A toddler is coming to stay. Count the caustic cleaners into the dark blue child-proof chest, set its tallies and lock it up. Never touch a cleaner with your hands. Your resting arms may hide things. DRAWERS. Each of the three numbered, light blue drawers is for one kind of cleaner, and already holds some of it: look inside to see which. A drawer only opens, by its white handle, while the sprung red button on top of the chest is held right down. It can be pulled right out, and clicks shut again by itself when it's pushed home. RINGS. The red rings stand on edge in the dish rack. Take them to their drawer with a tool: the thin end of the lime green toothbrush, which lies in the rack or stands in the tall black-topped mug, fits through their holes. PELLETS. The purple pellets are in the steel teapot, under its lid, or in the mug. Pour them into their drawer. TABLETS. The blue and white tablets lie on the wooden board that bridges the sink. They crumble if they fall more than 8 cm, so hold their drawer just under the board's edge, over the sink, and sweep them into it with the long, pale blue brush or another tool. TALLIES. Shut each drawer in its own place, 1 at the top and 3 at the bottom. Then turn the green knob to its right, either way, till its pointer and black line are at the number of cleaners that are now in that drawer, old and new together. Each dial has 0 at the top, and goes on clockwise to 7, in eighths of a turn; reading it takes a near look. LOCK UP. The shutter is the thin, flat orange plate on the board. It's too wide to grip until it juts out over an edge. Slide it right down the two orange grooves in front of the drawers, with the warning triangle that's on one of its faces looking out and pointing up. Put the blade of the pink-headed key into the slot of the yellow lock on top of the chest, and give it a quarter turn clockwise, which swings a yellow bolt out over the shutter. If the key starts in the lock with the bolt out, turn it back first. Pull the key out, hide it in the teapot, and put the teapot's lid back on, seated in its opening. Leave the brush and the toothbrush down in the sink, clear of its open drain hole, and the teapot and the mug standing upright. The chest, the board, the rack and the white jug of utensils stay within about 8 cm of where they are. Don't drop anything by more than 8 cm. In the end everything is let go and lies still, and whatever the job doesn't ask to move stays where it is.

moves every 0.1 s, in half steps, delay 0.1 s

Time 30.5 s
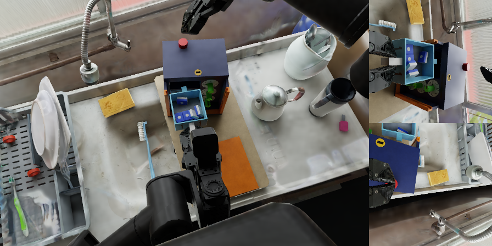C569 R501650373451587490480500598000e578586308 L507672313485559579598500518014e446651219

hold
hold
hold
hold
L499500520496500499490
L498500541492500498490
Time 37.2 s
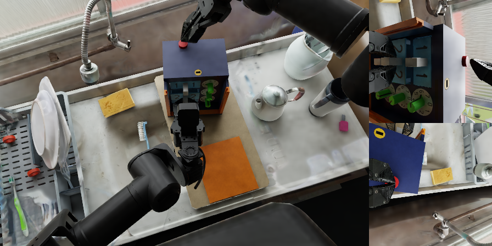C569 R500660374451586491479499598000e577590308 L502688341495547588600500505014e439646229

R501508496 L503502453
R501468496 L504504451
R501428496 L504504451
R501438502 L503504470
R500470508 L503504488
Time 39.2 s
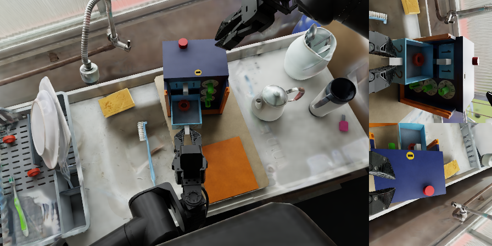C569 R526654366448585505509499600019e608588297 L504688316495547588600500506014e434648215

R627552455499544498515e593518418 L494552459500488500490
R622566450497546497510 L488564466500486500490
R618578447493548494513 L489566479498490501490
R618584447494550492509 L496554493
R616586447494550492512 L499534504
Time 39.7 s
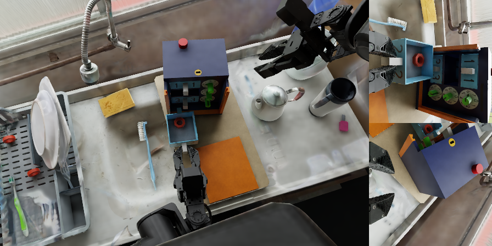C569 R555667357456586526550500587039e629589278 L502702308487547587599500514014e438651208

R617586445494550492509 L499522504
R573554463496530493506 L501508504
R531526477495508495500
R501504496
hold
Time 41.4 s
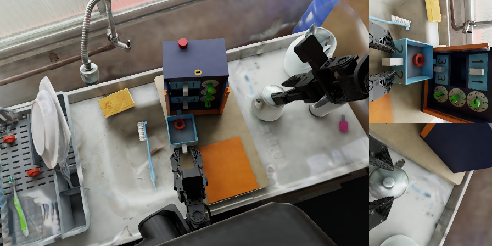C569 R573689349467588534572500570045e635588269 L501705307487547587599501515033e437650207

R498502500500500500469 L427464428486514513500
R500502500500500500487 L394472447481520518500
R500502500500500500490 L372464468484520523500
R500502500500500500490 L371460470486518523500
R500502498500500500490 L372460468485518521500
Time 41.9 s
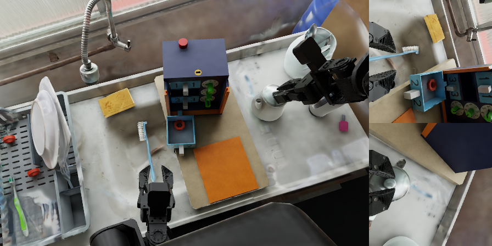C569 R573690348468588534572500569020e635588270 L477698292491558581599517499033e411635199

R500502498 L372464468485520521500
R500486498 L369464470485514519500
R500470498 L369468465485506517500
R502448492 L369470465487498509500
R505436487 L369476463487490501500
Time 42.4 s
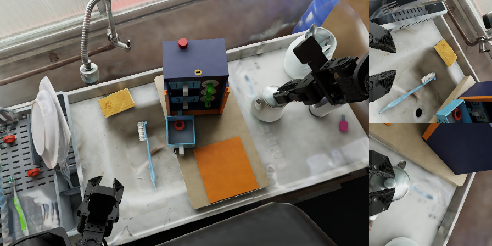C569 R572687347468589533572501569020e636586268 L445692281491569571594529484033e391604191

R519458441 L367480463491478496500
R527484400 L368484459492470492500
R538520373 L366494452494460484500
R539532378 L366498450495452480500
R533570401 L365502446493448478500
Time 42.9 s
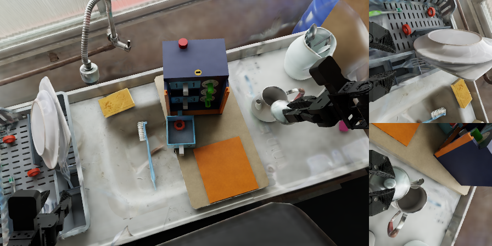C569 R576682327467588535572500569020e641574257 L412688271482576562598517508033e388577182

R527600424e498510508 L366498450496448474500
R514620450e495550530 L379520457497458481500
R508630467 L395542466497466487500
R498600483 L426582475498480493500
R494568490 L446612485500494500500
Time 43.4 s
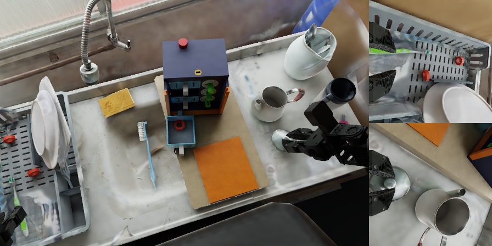C569 R581707315468588534572499569020e641579259 L382694261475583551590500544033e390569179

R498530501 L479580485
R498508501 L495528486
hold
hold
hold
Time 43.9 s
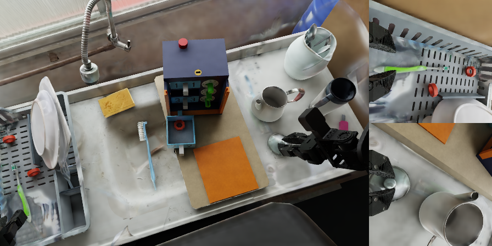C569 R580713314468588534572500569020e640585260 L378706259474583550589500545033e388579181

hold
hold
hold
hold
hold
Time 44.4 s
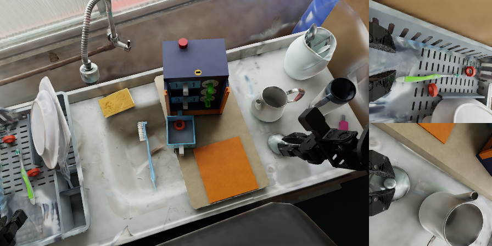C569 R580713314467588534572500569020e640585260 L378706259474583550589500545033e388579181

R500500498500500500521 L501504521
R500500498500500500521 L502506544
R500500500500500500517 L499502562504500501500
R500498502500500500507 L499502564506500501500
R501464502 L500504560504500501495
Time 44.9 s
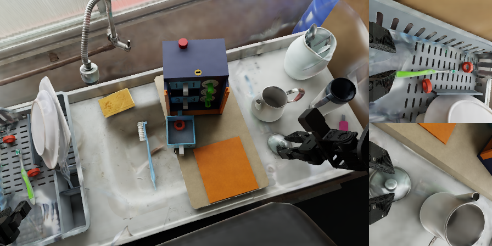C569 R580714314468588534572500569038e640584260 L378708266475583550589500545033e388584183

R501428504 L500504560504500501495
R515402522500498498500 L497502561503500503495
R523394531499496496500 L500502560503500503500
R532388545499494496500 L499498539
R534388547499494496500 L496496516
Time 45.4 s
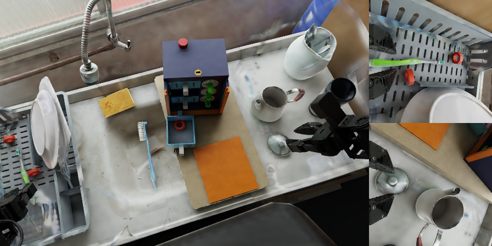C569 R583695316468590529571502571039e641572256 L379710279474581552590500544028e388592188

R542398562501490494500 L495498503
R545408567500486494500 L497498503
R556424582500482492500 L497496503
R558436591501476494500 L499498504
R559448595500474494500
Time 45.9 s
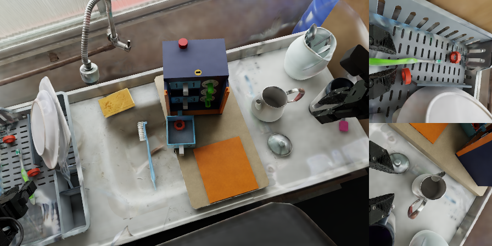C569 R595673330469593521559501580039e641564254 L379710280474581552590500545028e388593188

R561456594498474493500
R531476557500486498500
R503496519
R496502499
hold
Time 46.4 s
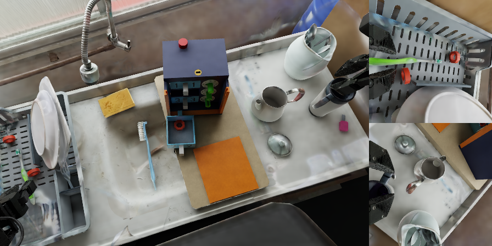C569 R604666344470594517547499588039e640570259 L379710280474581553590500545028e388593188

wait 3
L500514500
L500528500
L501534496
L502536490
L502524492500500498472
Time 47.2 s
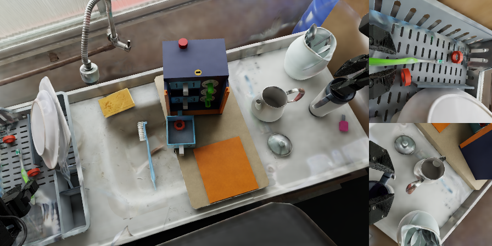C569 R604666344470594517547500588039e640570259 L378714281473581553589500545028e389596190

L504514493499500498472
L501506494498500500481
L503506495498500500485
L503506495498500500485
L503506495498500500485
L503506495
L503504495
L503504495
L503504495
L503504495
L503504495
L503504495
L503504495
L503504495
L509482480
L517460465
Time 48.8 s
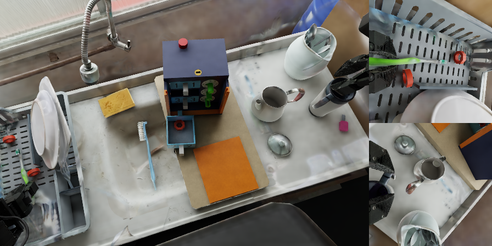C569 R604666344470594517547500588039e640570259 L379715280474581553589500545015e389597189

L531460450500498500490
L546470439499498498490
L560482426495498497490
L555480427497496497490
L553486437
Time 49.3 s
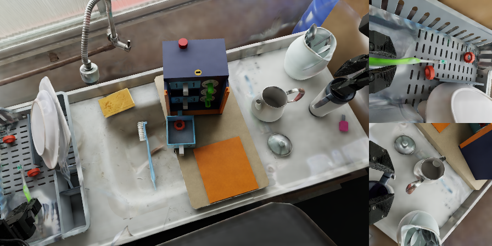C569 R604666344470594517547500588039e640570259 L389708265473582550588500547015e388586184

L545490445497498497490
L535506474
L527518500
L521522514
L519524513
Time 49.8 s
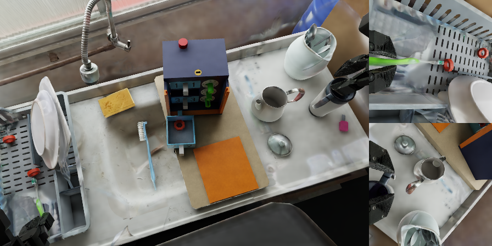C569 R604666344470594517547500588039e640570259 L398709258474584548588500548015e388585182

L513516507
L504506501
hold
hold
L496506499513498507490
L494514500525494515490
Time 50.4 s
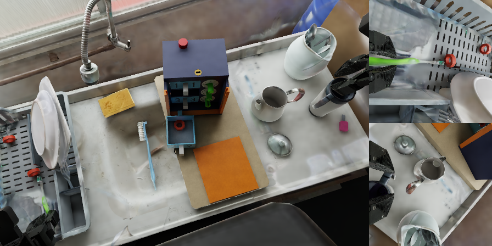C569 R604666344470594517547500588039e640570259 L400711260473582551588499548015e389590183

L502518492515496508490
L504510491
hold
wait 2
L498498500502500500490
L496496499503498503490
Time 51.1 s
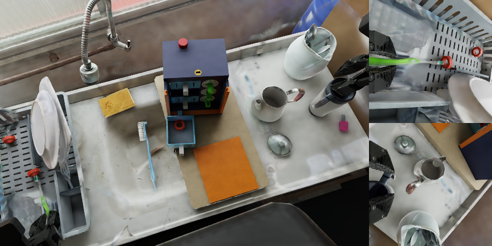C569 R604666344470594517547500588039e640570259 L400714259468576557587499549015e390596184

L494498507
L494500515
L491498520
L489494526
L489494528
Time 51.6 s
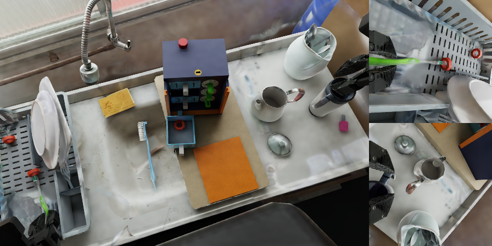C569 R604666344470594517547500588039e640570259 L398714260467576557586500550015e390596184

L489494528
L485494535
L481494543
L478492546
L478490546
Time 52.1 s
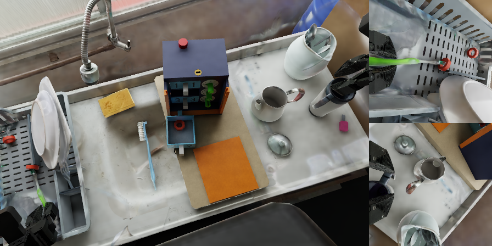C569 R604666344470594517547500588039e640570259 L395714266467576556586500550015e390597185

L488478532508500502490
L497464520513500505490
L502462507513500505490
L506468500509500504490
L502480499505500503490
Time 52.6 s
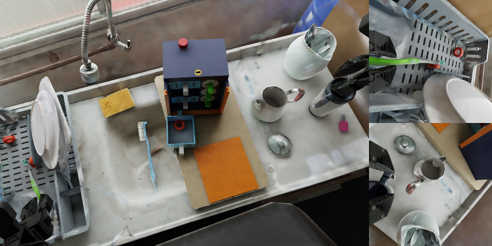C569 R604666344470594517547500588039e640570259 L393708271465570562587500550015e389596185

L501492502
L500496502
L499496504
L501496504
L501496504
L501498504
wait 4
L512494476491504494490
L526488453480508489490
L520500462482506491490
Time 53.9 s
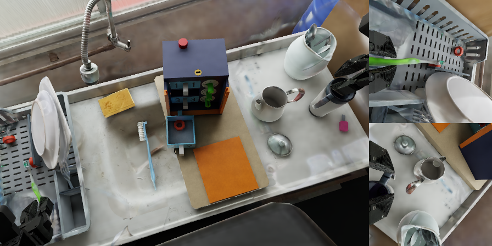C569 R604666344470594517547500588039e640570259 L395706267467573560587499549015e389593184

L515514483487504493490
L507532496487504493490
L501540504489504495490
L496522507
L499504506
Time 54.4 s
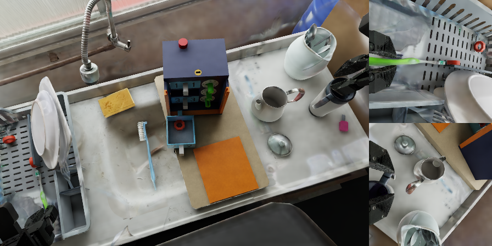C569 R604666344470594517547500588039e640570259 L398712263474582551589500545015e389591184

hold
hold
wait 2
L496502507
L493504513
L489502512
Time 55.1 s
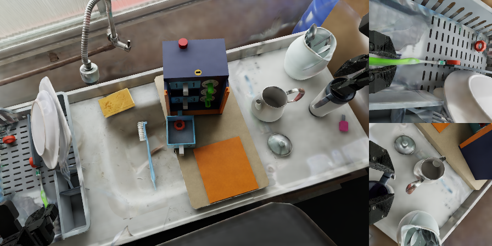C569 R604666344470594517547500588039e640570259 L398713264474582551589500545015e389592185

L488500505
L487500503
L485500502
L485498502
L485498502
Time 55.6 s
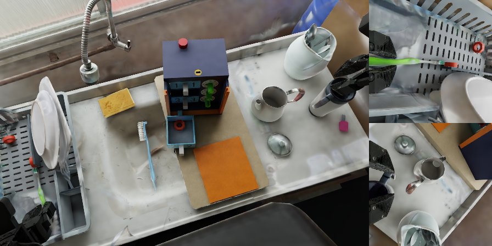C569 R604666344470594517547500588039e640570259 L395713266474582551589500545015e389592185

L489498501
L494500500
hold
hold
hold
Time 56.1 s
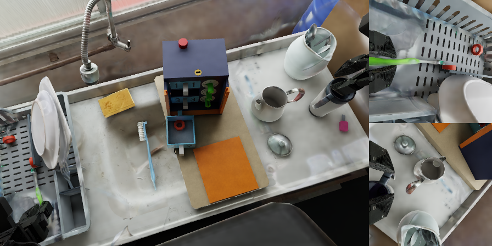C569 R604666344470594517547500588039e640570259 L393713266474582551589500545015e389591185

hold
L502500490502502500490
L505498481
L514502479498504500490
L520504493
L513502505
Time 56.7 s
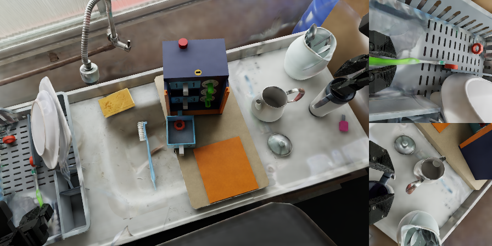C569 R604666344470594517547500588039e640570259 L395713264475581553590500543015e389590184

L504502509
L495498513
L489498512
L489498512
L489500510
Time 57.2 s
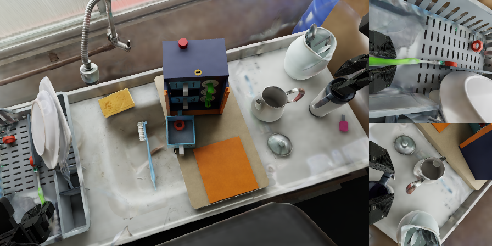C569 R604666344470594517547500588039e640570259 L395713266475582552590500543015e389591185

L489500510
L489500510
L489498512
L491498512
L494498509
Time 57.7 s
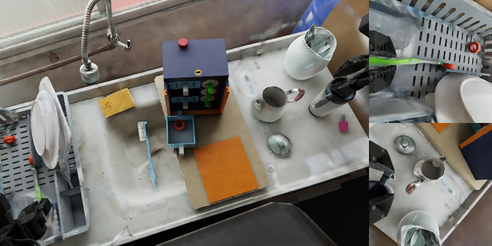C569 R604666344470594517547500588039e640570259 L392713268475582552590500543015e388591185

L499500504
hold
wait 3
L496474501492504500490
L491450502482506500490
L484428517483506502490
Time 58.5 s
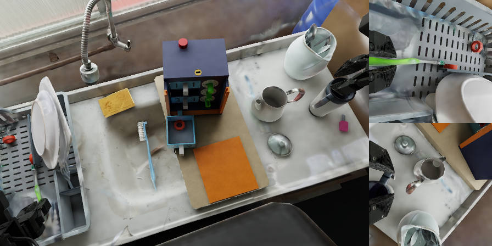C569 R604666344470594517547500588039e640570259 L392711268477585548591502541015e388590186

L487424519483506502490
L485426533473510501490
L482424555467514502490
L479424583469514501490
L480436588467514498490
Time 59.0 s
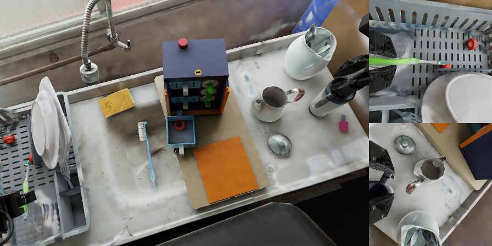C569 R604666344470594517547500588039e640570259 L389695272480595523594513530015e388588191

L485464577473508493490
L486488565480500491490
L485504544479498493490
L489508536479498495490
L494502523488498497490
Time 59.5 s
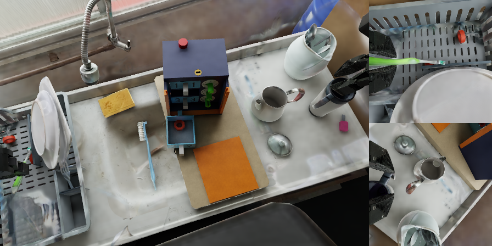C569 R604666344470594517547500588039e640570259 L386691285487599499597513522015e392602218

L497498512
hold
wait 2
L503504497
L504506493
L504506484
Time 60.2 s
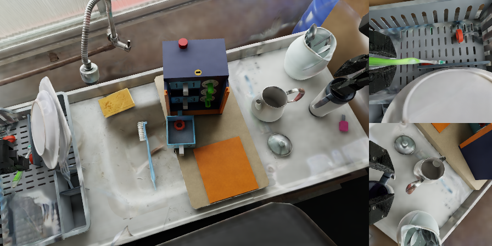C569 R604666344470594517547500588039e640570259 L385691287487599496597513522015e394603225

L505504481
L505502479e488482481
L505502481e488478481
L503498480
L504498483
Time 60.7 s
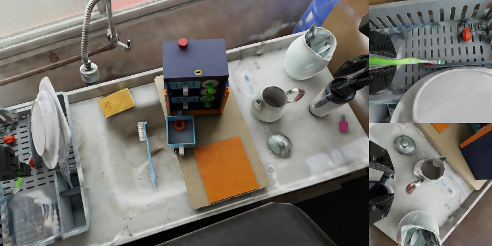C569 R604666344470594517547500588039e640570259 L387692283488599496597513522015e392600221

L505500481
L505504479
L505504479
L505502479
L505502479
